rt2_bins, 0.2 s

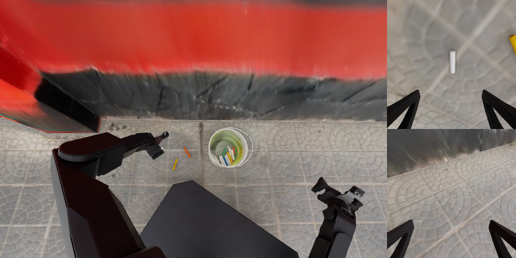R 614 -281 256, 84 -10 -53, -2 -99 15, 99. L 328 511 90, 0 0 -100, -34 -94 0, 85. Base. Camera 301 253 950, 27 15 -95, 55 -84 2

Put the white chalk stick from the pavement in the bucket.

0 128 128 128 128 128 128 2 131 138 121 132 127 132 144 128 128 128
